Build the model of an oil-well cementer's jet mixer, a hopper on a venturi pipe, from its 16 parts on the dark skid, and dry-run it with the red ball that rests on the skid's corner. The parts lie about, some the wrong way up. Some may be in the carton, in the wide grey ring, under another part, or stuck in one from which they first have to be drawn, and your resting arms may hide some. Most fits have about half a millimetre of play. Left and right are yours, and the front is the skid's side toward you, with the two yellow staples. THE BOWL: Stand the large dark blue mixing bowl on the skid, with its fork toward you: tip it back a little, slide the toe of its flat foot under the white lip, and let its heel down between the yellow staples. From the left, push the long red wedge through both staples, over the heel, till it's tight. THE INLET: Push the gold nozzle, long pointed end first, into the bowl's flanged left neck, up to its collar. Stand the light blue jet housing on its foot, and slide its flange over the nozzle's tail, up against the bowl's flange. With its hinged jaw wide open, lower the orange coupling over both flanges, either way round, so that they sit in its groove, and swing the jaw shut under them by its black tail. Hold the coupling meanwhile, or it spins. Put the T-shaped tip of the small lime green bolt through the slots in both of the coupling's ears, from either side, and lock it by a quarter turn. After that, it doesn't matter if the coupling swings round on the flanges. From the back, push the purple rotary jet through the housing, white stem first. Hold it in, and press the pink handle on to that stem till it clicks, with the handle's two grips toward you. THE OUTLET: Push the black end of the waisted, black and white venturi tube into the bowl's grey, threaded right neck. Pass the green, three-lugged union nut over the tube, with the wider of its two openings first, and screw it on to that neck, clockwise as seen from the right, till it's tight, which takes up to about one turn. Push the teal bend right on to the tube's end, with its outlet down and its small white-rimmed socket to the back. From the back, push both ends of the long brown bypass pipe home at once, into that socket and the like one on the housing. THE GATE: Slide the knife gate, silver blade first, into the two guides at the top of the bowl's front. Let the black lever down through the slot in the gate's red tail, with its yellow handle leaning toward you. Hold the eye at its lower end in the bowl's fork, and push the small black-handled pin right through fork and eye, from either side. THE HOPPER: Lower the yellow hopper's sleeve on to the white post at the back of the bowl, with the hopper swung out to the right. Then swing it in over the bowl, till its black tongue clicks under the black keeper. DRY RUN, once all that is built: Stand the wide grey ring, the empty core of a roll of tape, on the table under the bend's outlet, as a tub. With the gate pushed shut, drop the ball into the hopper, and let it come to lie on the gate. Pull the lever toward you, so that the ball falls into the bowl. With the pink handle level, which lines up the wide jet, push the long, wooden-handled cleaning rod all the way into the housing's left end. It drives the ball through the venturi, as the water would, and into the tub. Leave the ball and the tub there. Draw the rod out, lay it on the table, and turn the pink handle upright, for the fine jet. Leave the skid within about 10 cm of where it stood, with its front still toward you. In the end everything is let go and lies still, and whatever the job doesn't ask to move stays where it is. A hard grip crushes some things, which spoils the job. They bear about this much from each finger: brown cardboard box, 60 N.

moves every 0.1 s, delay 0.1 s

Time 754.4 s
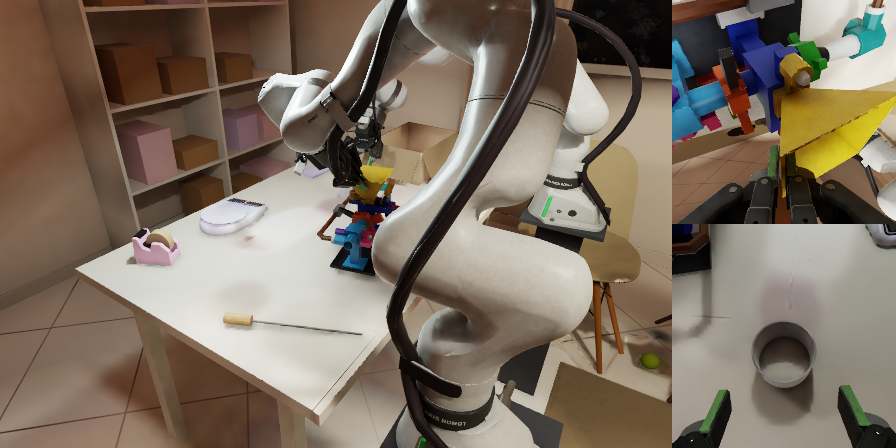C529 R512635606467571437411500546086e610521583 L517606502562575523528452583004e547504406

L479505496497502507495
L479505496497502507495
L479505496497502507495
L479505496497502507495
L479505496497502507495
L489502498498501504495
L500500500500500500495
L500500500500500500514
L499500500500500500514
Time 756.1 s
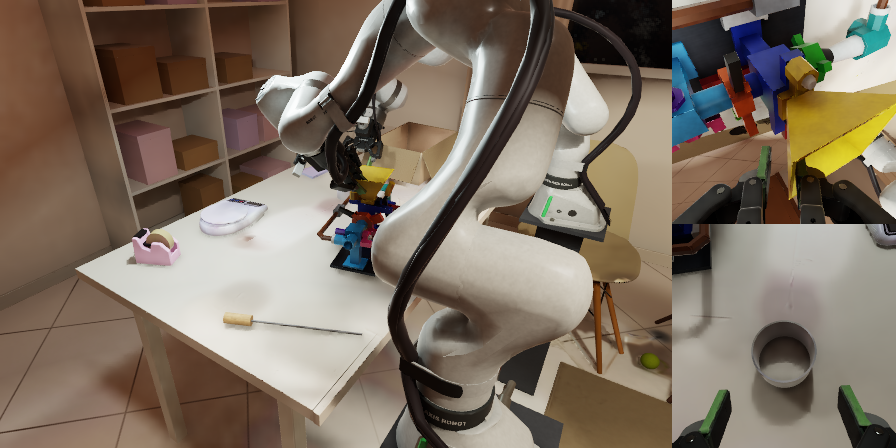C529 R512635606467571437411500546086e610521583 L516607501562575522529452583019e547505407

L502496501
L497491498
L491486496
L480475492
L471465487
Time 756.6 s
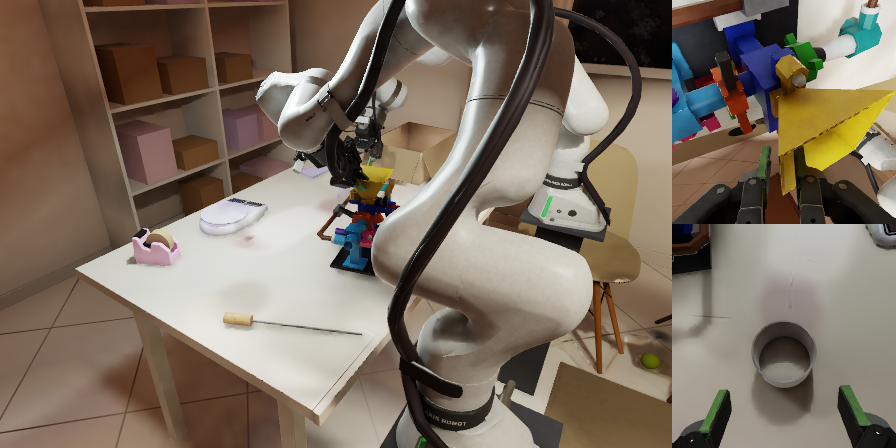C529 R512635606467571437411500546086e610521583 L515604502562575523529451582019e546504405

L477470478501506505481
L487478472504511510481
L500487468506516514484
L508494467509519516494
L512498466510520516500
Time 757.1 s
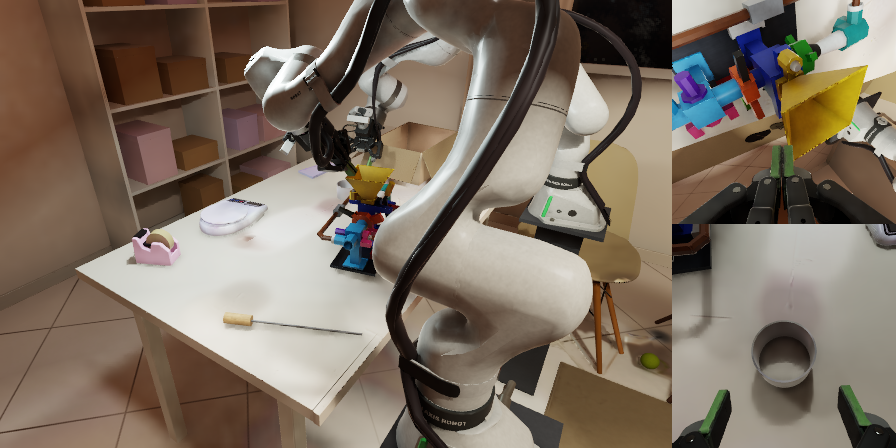C529 R512635606467571437411500546086e610521583 L509595497556580521542450576000e543499397

L513499465511520515500
L513499464512520513500e404483399
L516497465513520511500e401492401
L521491468515520508500
L522483471517520507500
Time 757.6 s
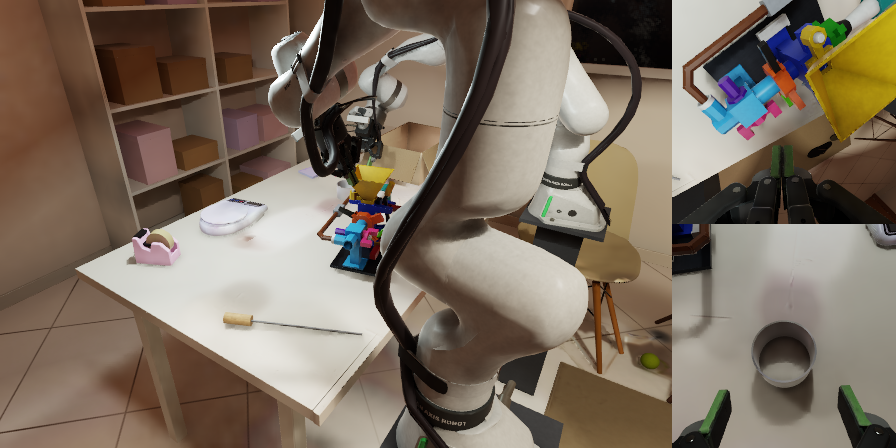C529 R512635606467571437411500546086e610521583 L509597486538591515572461557000e530492375

L519484471516519509500
L516489470514518512500
L516495469511518514500
L515499469510519515500
L515502470508519516500
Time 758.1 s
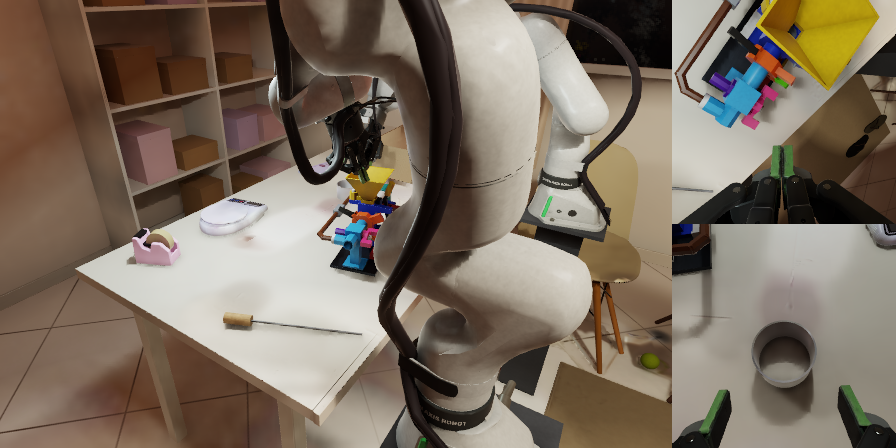C529 R512635606467571437411500546086e610521583 L515591477530593522589465529000e515494351

L514504470507520517500
L514506470507521517500
L513507471506522518500
L515507474506522518500
L516507478505522518500
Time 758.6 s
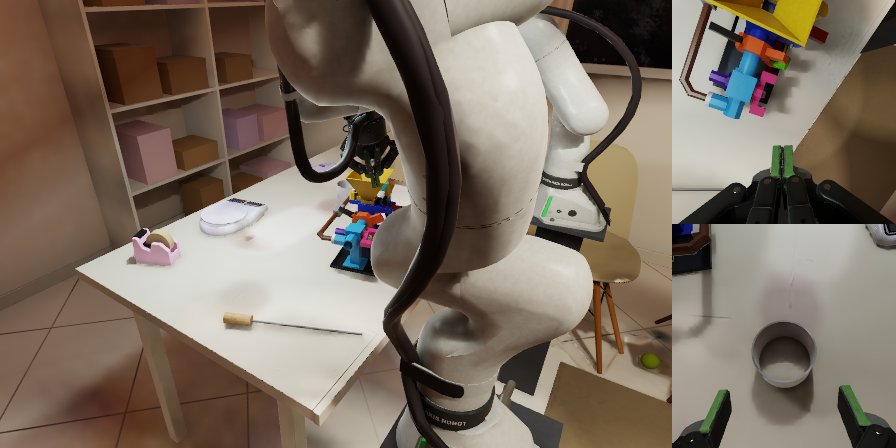C529 R512635606467571437411500546086e610521583 L520590469517596524598481505000e514496339

L517509486503522518500
L517511492501523518500
L511518498498523518500
L506525502495523518500
L501531506492522518500
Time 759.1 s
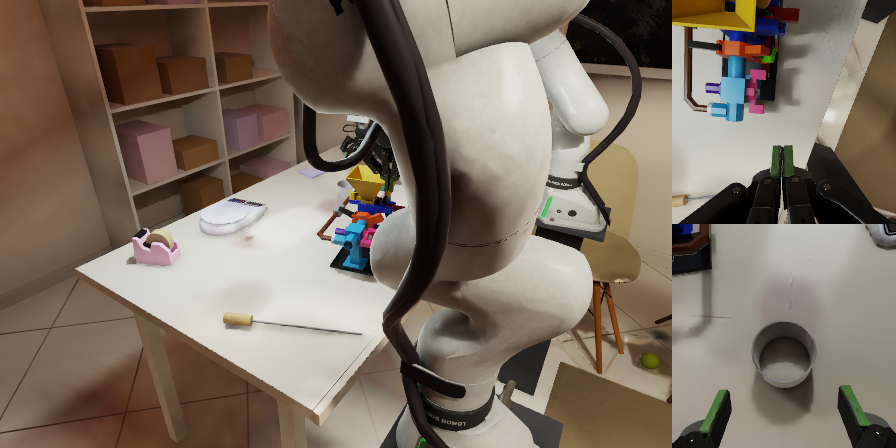C529 R512635606467571437411500546086e610521583 L527591465503597525597504474000e515497335

L498535509491522518500
L496536512490522519500
L494535514490523519500e529483554
L493534516489523520500
L492534516489523520500
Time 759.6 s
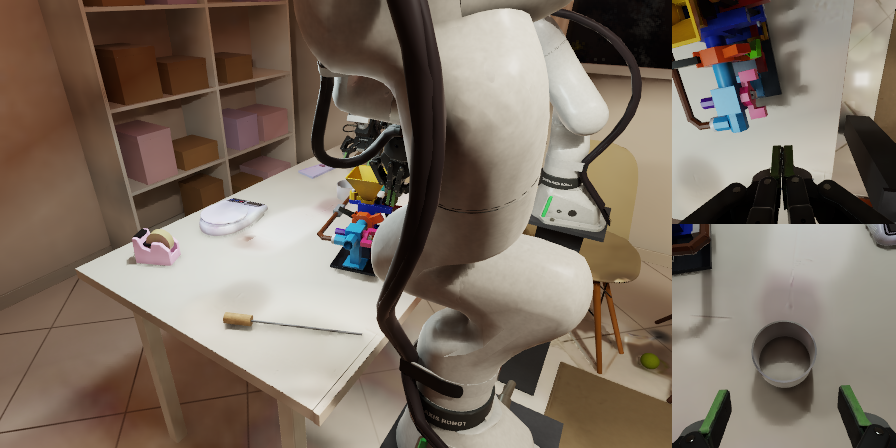C529 R512635606467571437411500546086e610521583 L529601466490598517584517448000e520493345

L492534516489522520500
L492534516489522520500
L492533516490523520500
L493533516490523520500
L493533516490523519500
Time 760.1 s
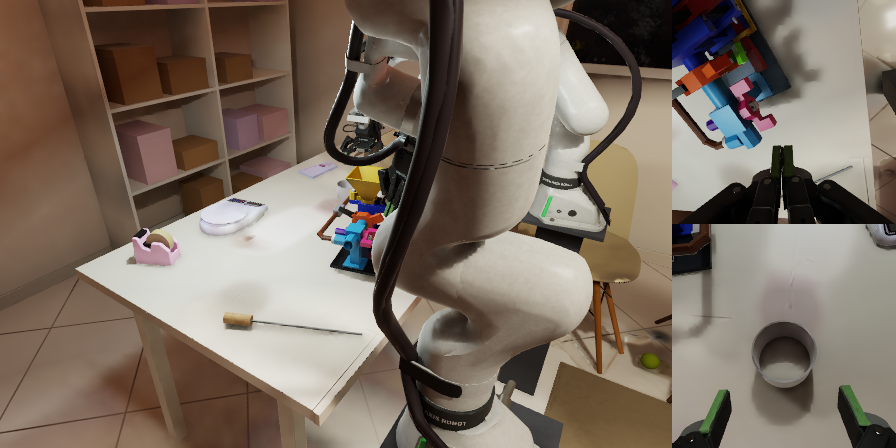C529 R512635606467571437411500546086e610521583 L528611469473596511562526426000e529490360

L493533516489523519500
L493533516489523519500
L493533516489523519500
L493533516490523519500
L493533516490523519500
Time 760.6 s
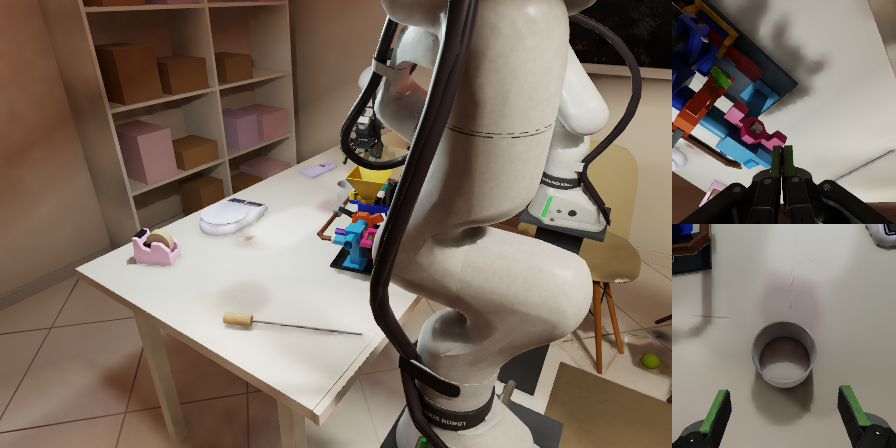C529 R512635606467571437411500546086e610521583 L528621473457590510533526409000e538491374

L493533516490523519500
L494533516489523519500
L494533516489523519500
L494533516489524519500
L494531515490523518500
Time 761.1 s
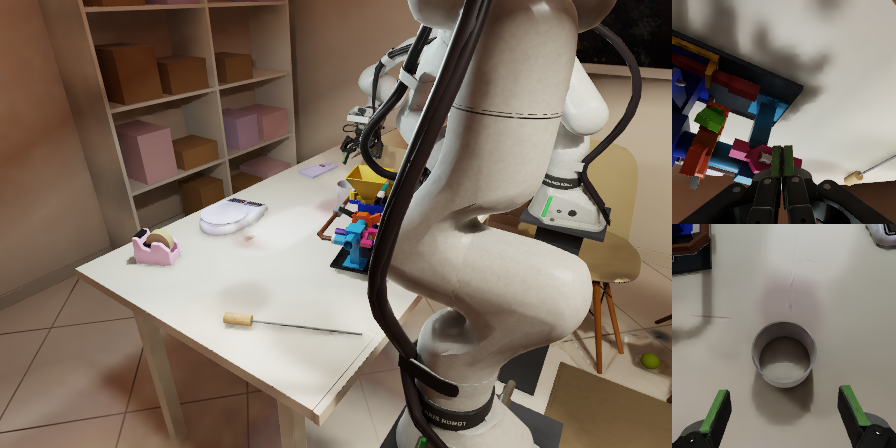C529 R512635606467571437411500546086e610521583 L528630476443581514503519402000e547494386

L494528514491520517500
L495525513492517514500
L495518511494512511500
L495515510495511509500
L494513509495510508500
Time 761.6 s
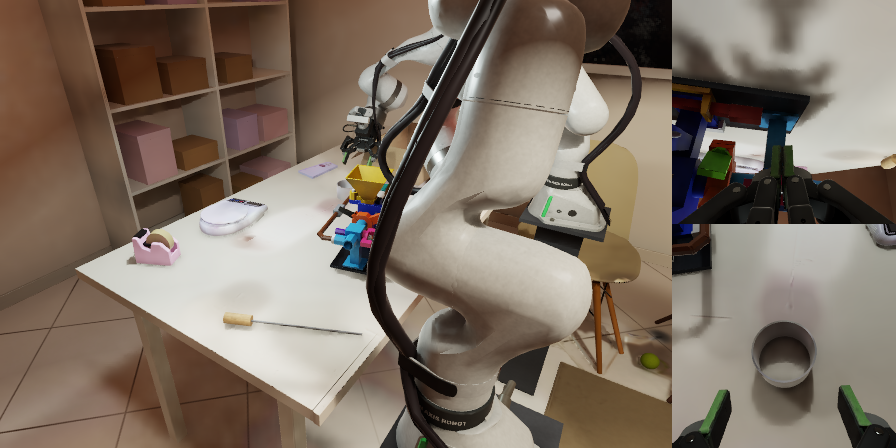C529 R512635606467571437411500546086e610521583 L528638479435573520481510402000e555499394

L494513508495510508500
L495514507495510509500
L496515507495511509500
L496514506496509508500
L496511505497507506500
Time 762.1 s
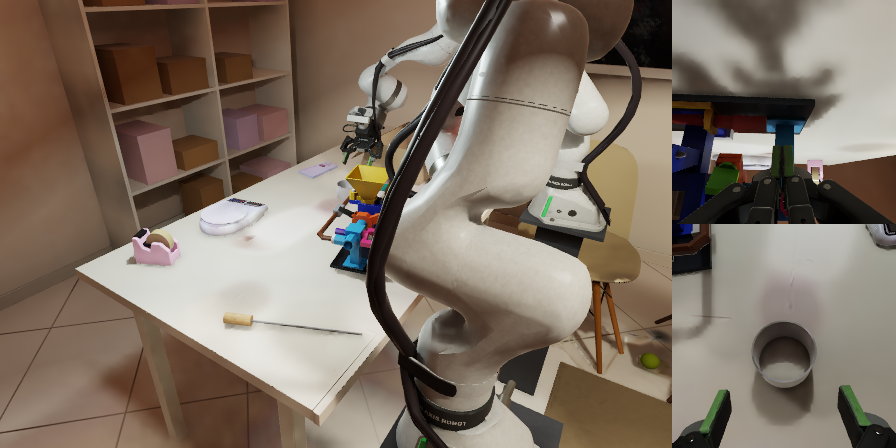C529 R512635606467571437411500546086e610521583 L527640481432570523472505404000e558501397

L495508505498505505500
L495505504498504504500
L495504504499503503500
L495504503499503503500
L495504502499502502500
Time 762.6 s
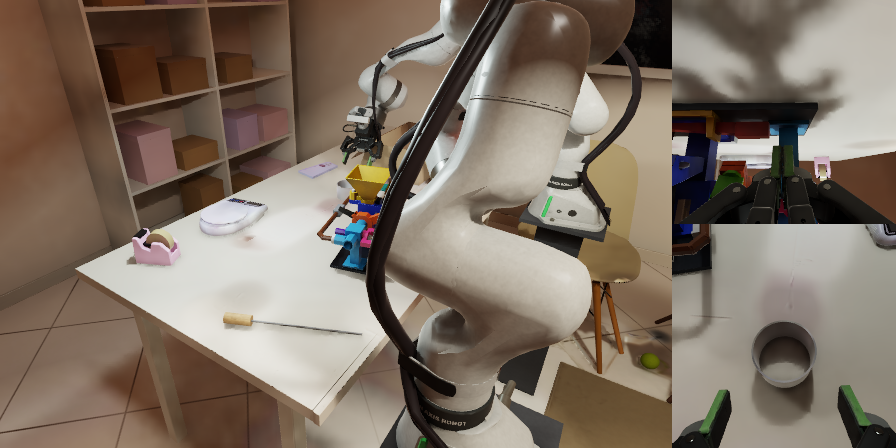C529 R512635606467571437411500546086e610521583 L527642482431568525467502405000e560502399

L496504501
L497502501
L498501501
hold
hold
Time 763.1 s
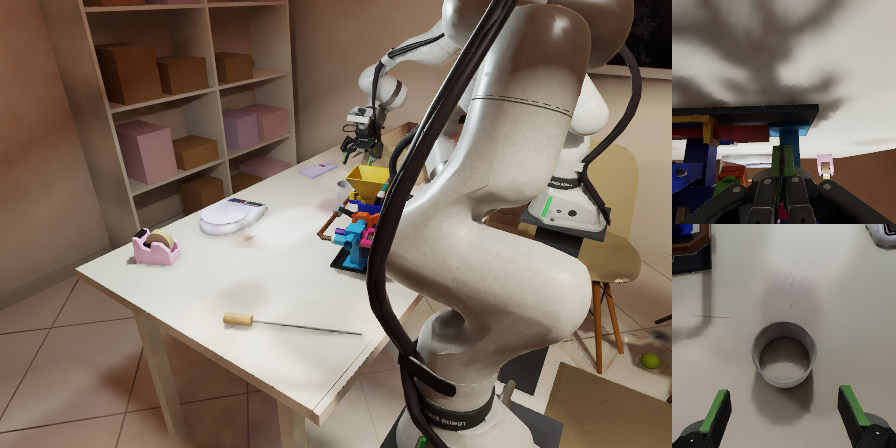C529 R512635606467571437411500546086e610521583 L526643482430567525466500406000e561503400

hold
hold
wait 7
L491508503
L483516506
L483516506
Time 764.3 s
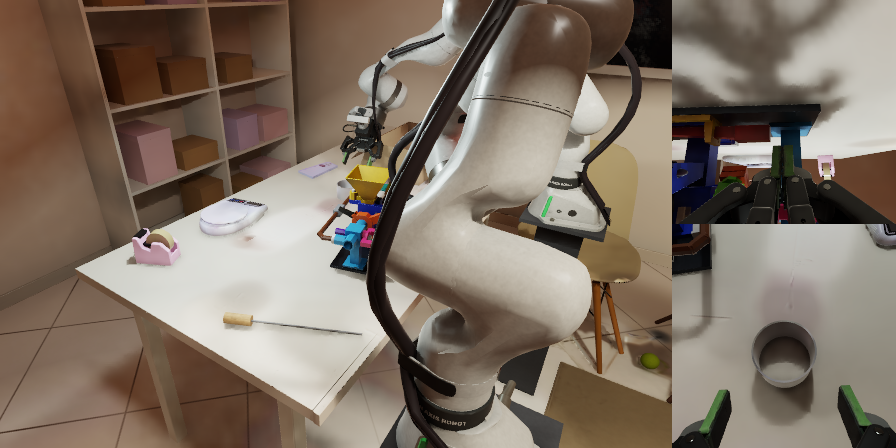C529 R512635606467571437411500546086e610521583 L526644483430567526466501406000e561504401

L482519507
L484519510
L490515512
L495511513
L500507514502500499500
